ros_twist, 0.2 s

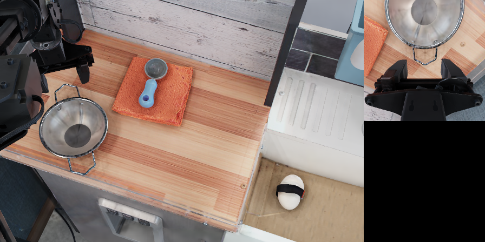R 303 154 55, 2 2 -100, -58 82 0, 48. Camera 16 -131 608, 44 16 -88, 34 -94 0

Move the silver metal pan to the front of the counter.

twist: {linear: {x: -0.006, y: -0.001, z: -0.020}, angular: {x: 0.01, y: -0.01, z: 0.00}}
gripper: {position: 0.049}
